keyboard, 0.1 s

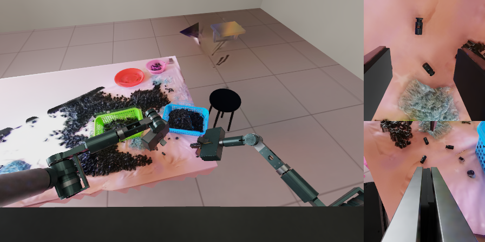R 59 715 370, -75 63 22, 29 0 96, 0. L -127 794 416, 0 100 1, -59 1 -81, 44. Base. Camera 911, 0 80 59, 100 0 0

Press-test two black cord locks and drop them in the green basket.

R> a2 w1 q1 L> f8 w1 x1
